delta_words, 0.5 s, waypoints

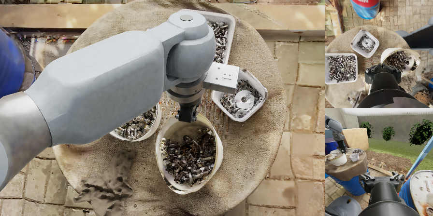R 461 667 -4, -29 57 77, 93 -2 36, 102. L -73 812 162, -4 99 -15, -21 -16 -97, 4. Camera 881, -17 96 22, 99 17 0

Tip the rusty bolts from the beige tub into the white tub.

L right 18 up 64 away 32 tipaway 6 cw 3 tipright 2 close 4
